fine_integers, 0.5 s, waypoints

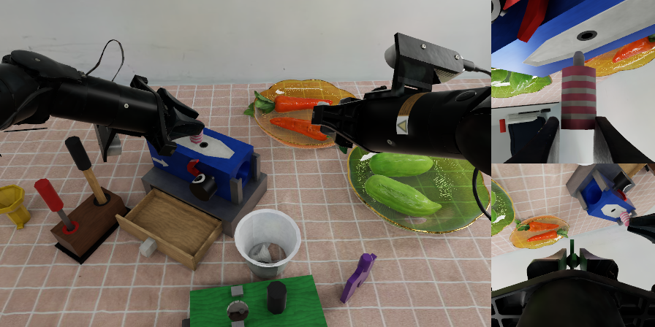R 367 -92 237, 73 35 -59, -15 92 35, 17. L 442 109 187, 43 -69 -58, 89 41 18, 19. Camera 13 19 529, 70 1 -71, -1 -100 -3
36666,-9161,23741,53,22509,4913,1651,44208,10889,18710,12801,18177,-4434,1901

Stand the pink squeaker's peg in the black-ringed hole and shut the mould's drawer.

36667,-9162,23742,50,22503,4911,0,40679,11043,20853,17150,15403,-2267,287
